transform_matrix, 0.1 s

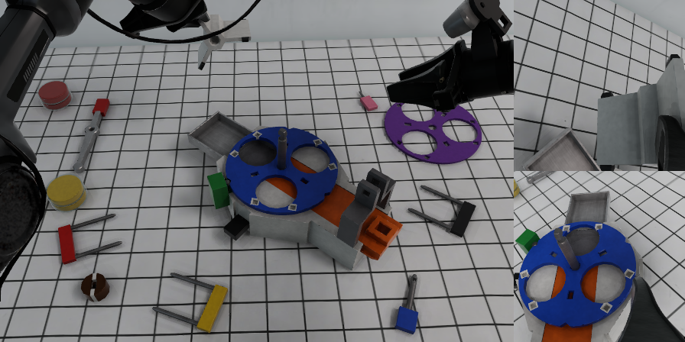R 462 -129 202, 38 76 -53, 81 -55 -20, 36. L 570 128 241, 64 -29 -71, 14 -86 48, 6. Camera 17 48 581, 64 1 -77, -1 -100 -2
right matrix: 0.443 0.810 0.384 0.462 0.350 -0.551 0.757 -0.129 0.825 -0.201 -0.528 0.202; gripper: 0.036
left matrix: 0.754 0.137 0.642 0.570 0.407 -0.865 -0.294 0.128 0.515 0.483 -0.708 0.241; gripper: 0.006

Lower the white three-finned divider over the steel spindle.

right matrix: 0.444 0.809 0.385 0.462 0.351 -0.552 0.756 -0.129 0.825 -0.201 -0.529 0.202; gripper: 0.035
left matrix: 0.744 0.283 0.605 0.546 0.568 -0.746 -0.348 0.119 0.353 0.603 -0.716 0.260; gripper: 0.000
